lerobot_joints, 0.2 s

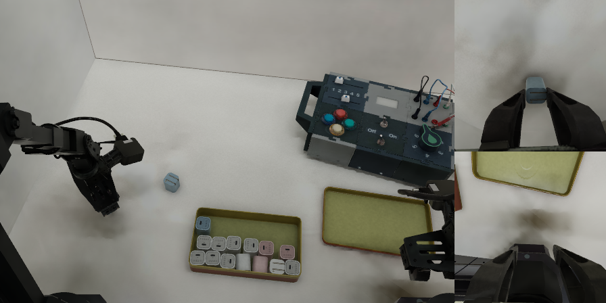R joints -2 -41 71 -1 59 -1, 105 -297 143, 0 0 -100, 1 -100 0, 52. L joints 2 14 43 -1 33 56, 290 309 48, -1 0 -100, -81 -58 1, 29. Camera -110 44 820, 57 0 -82, 0 -100 0
{"right_j1.pos": -2.2, "right_j2.pos": -41.2, "right_j3.pos": 70.7, "right_j4.pos": -1.0, "right_j5.pos": 59.3, "right_j6.pos": -1.4, "right_grip.pos": 78, "left_j1.pos": 2.4, "left_j2.pos": 13.6, "left_j3.pos": 43.3, "left_j4.pos": -0.8, "left_j5.pos": 32.8, "left_j6.pos": 56.3, "left_grip.pos": 44}

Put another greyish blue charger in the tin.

{"right_j1.pos": -2.2, "right_j2.pos": -41.2, "right_j3.pos": 70.7, "right_j4.pos": -1.0, "right_j5.pos": 59.3, "right_j6.pos": -1.4, "right_grip.pos": 78, "left_j1.pos": -1.7, "left_j2.pos": 6.5, "left_j3.pos": 43.7, "left_j4.pos": 4.3, "left_j5.pos": 38.1, "left_j6.pos": 42.3, "left_grip.pos": 22}
